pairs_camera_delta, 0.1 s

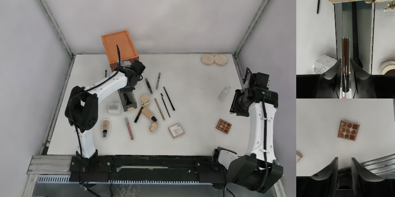R 399 60 823, 16 12 98, 94 28 -18, 23. L -136 -50 995, -34 -3 94, 93 -15 33, 14. Camera 940, -1 -51 -86

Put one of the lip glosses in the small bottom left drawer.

R: position x=+0 y=+0 z=+0 | L: position x=+7 y=-3 z=+10 rotation rx=+1.1 ry=-1.1 rz=-1.2 grip=-14
